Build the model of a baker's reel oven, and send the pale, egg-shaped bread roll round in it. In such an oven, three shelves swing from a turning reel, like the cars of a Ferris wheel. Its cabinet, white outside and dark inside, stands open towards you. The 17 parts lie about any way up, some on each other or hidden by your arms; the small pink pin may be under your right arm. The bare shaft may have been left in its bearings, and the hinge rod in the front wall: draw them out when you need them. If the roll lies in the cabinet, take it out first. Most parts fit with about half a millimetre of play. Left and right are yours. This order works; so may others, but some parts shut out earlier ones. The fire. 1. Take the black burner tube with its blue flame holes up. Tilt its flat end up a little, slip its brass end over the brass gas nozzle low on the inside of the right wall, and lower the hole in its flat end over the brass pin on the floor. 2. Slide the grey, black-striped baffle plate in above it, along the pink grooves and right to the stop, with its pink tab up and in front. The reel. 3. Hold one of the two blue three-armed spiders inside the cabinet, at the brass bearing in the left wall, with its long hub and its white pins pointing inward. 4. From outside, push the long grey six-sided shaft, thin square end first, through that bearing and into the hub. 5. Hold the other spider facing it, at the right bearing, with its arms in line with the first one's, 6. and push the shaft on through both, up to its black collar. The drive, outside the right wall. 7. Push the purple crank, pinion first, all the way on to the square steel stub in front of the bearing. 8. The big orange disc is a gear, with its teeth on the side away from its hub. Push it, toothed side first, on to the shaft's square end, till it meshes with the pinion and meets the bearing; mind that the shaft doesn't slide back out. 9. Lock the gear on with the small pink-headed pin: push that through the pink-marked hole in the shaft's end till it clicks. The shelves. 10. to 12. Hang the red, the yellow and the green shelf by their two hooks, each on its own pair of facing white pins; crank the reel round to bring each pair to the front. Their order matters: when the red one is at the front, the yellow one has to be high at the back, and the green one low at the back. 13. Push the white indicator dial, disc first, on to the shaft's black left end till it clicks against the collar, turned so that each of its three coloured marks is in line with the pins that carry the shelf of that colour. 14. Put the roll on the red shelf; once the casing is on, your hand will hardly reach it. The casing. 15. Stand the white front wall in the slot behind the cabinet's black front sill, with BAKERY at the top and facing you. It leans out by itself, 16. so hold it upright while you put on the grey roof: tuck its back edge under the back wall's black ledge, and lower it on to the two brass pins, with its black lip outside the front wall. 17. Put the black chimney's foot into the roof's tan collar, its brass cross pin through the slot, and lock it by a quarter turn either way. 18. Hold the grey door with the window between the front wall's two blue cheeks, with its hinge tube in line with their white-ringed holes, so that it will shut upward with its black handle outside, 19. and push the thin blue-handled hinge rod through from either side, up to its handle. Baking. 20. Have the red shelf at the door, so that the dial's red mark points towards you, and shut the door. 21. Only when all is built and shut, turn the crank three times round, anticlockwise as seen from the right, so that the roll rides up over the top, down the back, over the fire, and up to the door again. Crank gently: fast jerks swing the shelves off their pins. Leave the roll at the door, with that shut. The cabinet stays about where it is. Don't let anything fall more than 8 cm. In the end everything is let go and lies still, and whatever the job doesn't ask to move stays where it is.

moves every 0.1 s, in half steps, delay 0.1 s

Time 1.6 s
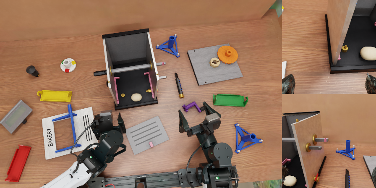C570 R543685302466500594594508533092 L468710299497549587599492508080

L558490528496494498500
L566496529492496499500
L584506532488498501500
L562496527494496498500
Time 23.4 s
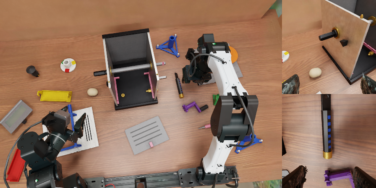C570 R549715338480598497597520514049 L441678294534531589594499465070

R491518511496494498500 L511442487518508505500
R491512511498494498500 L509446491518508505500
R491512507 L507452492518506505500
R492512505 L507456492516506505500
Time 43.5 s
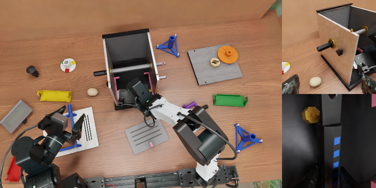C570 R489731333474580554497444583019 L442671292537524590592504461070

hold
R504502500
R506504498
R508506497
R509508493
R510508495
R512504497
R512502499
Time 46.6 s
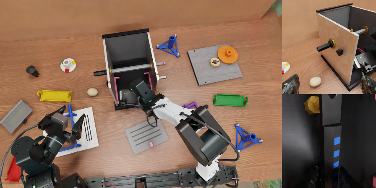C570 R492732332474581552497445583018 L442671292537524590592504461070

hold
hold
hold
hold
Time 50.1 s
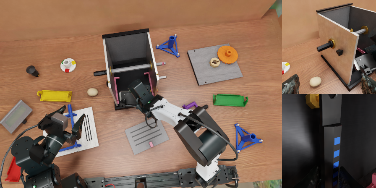C570 R493732332479581555494442582018 L442671292537524590592504461070

R511506509505506480490
R511506509505506480490
R511506509505506480490
R511508509505506480490
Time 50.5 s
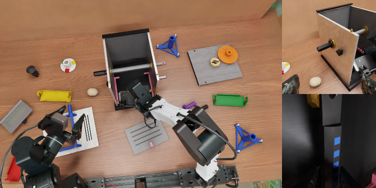C570 R493733332482581556492442581018 L442671292537524590592504461070

R511508509505506480490
R511506509506506478490
R512506507506506478490
R511506509505504480490
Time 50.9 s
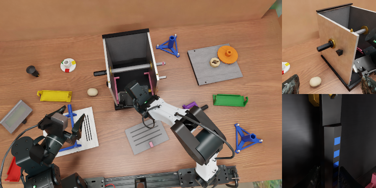C570 R493733332486581557490442581018 L442671292537524590592504461070

R511506509505504480490
R509506509505504480490
R509506509505504480490
R511506509505504484490
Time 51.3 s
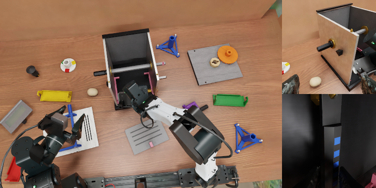C570 R493734332489581557488442580018 L442671292537524590592504461070

R510504507505504486490
R510504507505504486490
R510504507505504486490
R509504509505504488490
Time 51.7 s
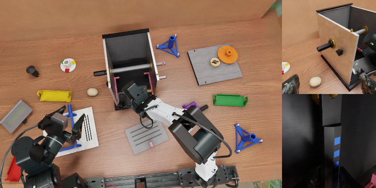C570 R493734332490581557487442580018 L442671292537524590592504461070

R510504507505504488490
R510504507505504488490
R510504507505504488490
R502504504503502490514
R496504502503500492513
R494502502503500492510
R488504499
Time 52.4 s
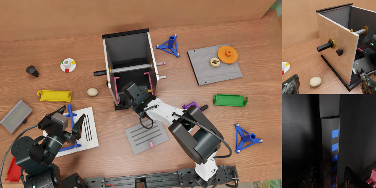C570 R495734333494581559486441580030 L442671292537524590592504461070

R486506499
R482506499
R482502497
R482500495
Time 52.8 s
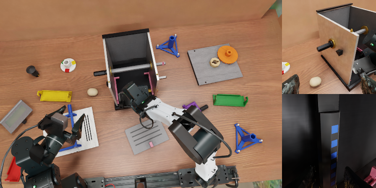C570 R495734333496580559486441579030 L442671292537524590592504461070

R483490491
R483478487
R483464479498494502500
R478452474502494506500
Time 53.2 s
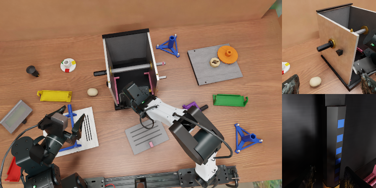C570 R497733332498582558485443581030 L442671292537524590592504461070

R476446470504494506500
R481452462502496506500
R489464453
R492468449
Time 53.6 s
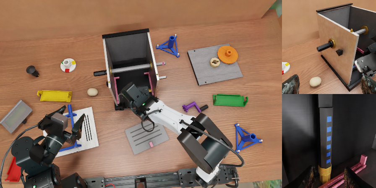C570 R496725328496581559484441579030 L442671292537524590592504461070

R492464445
R492460441
R495460437497502508511
R497464434495506512511
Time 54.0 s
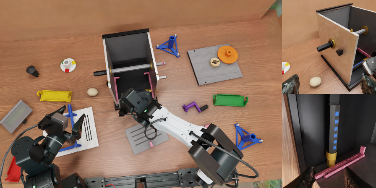C570 R498719320496581559484441579032 L442671292537524590592504461070

R499480434493516518506
R499492434490522521500
R501506434488530527500
R503514436488536531500
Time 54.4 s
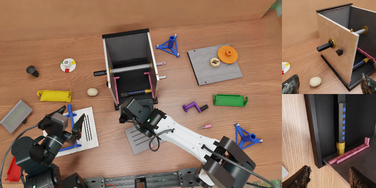C570 R499715311495582557494443582041 L442671292537524590592504461070

R505516436485540535500
R505518434485542535500
R503518434485542537500
R501520434483542537500
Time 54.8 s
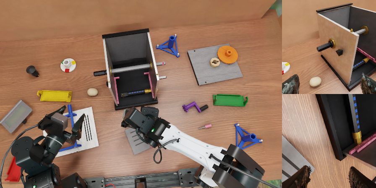C570 R502717302494583555518447583041 L442671292537524590592504461070

R503520434483544537500
R503520432481544537500
R503520432481544539500
R503520432481542539500
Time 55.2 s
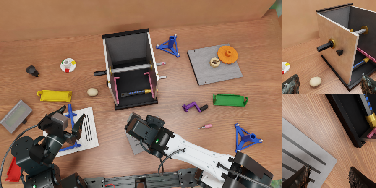C570 R505719293492585553543455578041 L442671292537524590592504461070

R503522432481542537500
R503522432479542537500
R505524432479544537500
R505522432479544537500
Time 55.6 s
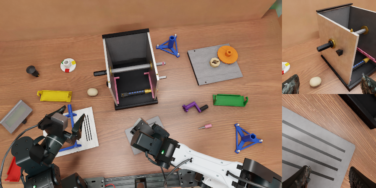C570 R507721284488586550565469569041 L442671292537524590592504461070

R502516450482532527500
R501516454484530523500
R501516454484528521500
R503516452485526519500
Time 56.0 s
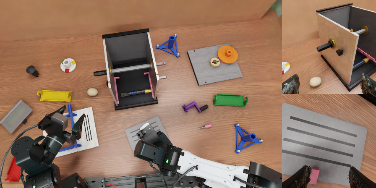C570 R508723277484586548579483558041 L442671292537524590592504461070

R502512466489520515500
R502510472491516513500
R502510472491514511500
R500510472491514509500
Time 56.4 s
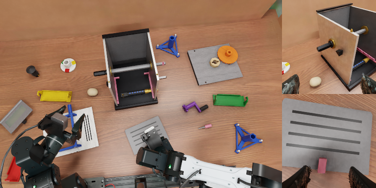C570 R509725272482587546586491550041 L442671292537524590592504461070

R502510472491514509500
R504510478493510508500
R504508478494510506500
R502508478496510506500
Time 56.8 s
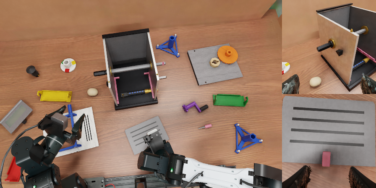C570 R510725270480587545590497544041 L442671292537524590592504461070

R501506482496506504500
R503506488
R501504492
R501506492
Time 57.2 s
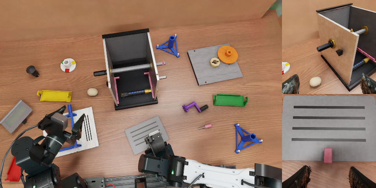C570 R510726268479587545591501541041 L442671292537524590592504461070

R501506490
R501506490
R501504492
R501504492
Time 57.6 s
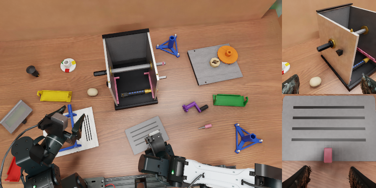C570 R510726268479587545591501541041 L442671292537524590592504461070

R501504492
R501506490
R501506490
R501504492
R500504494
R500504494
R500504494
R500504494
R500504494
R500504494
R500504494
R498504494
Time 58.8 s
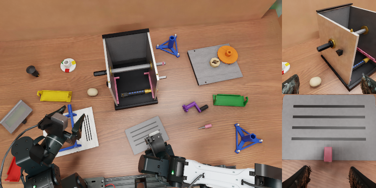C570 R510726268479587545591501541041 L442670292537524590592504461070

R498504496
R500504496
R500504498
R500504498
R500504498
R498508500
R498514504
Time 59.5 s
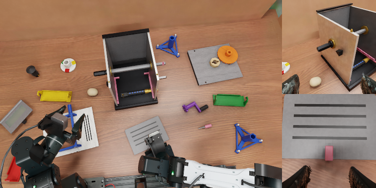C570 R510726267479587545591500541041 L442670292537524590592504461070

R493522510
R491528513500500502500
R493534518
R495534516
